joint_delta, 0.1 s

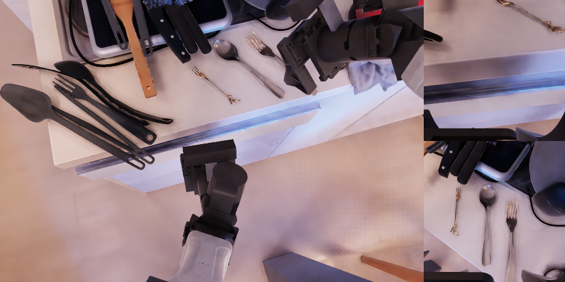R joints -4 125 108 -42 -22 -30, 513 -193 273, 49 35 -80, 56 -83 -2, 73. L joints -33 127 51 36 -22 -15, 412 18 98, 80 -5 -59, -9 -100 -4, 56. Camera 287 39 792, 25 -6 -97, -25 -97 0

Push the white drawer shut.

R500500500500500500501 L488471479490482485517
